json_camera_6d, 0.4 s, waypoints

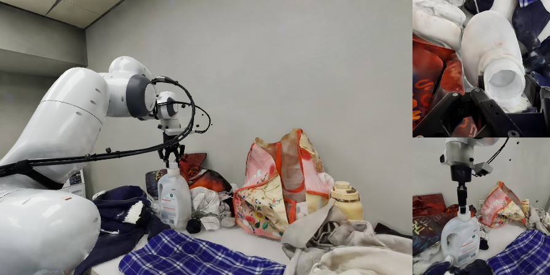R -162 133 1025, 6 100 4, -81 8 -58, 51. Camera 445, -6 -100 -3
{"arm": {"position": [-0.162, 0.133, 1.025], "rotation": [0.584, -0.005, -0.812, -0.809, 0.076, -0.583], "gripper": 0.051}}

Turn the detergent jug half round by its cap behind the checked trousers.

{"arm": {"position": [-0.161, 0.133, 1.023], "rotation": [0.583, -0.014, -0.812, -0.810, 0.070, -0.583], "gripper": 0.006}}
